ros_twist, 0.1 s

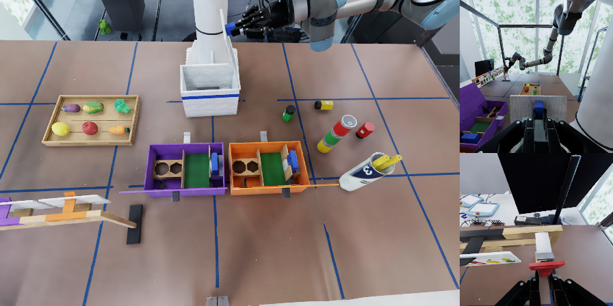R 690 -767 205, 60 -1 -80, 0 -100 1, 20. L 209 75 353, 2 -94 -34, -100 -2 0, 19. Camera 850 -8 793, -43 7 -90, 7 100 5

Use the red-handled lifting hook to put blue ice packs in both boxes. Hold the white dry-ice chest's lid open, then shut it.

right_twist: {linear: {x: 0.013, y: 0.003, z: -0.001}, angular: {x: 0.00, y: 0.00, z: 0.00}}
right_gripper: {position: 0.001}
left_twist: {linear: {x: 0.000, y: 0.000, z: 0.000}, angular: {x: 0.00, y: 0.00, z: 0.00}}
left_gripper: {position: 0.000}
